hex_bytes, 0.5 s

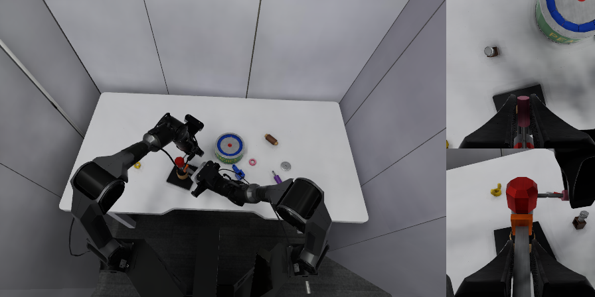R -94 832 364, -73 46 50, 56 0 83, 14. L -106 801 452, 11 97 22, 82 4 -57, 11. Camera 936, 2 87 49, 100 -2 0

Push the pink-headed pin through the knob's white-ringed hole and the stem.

800800800800800800FFF7697FE7DE800800800FFF
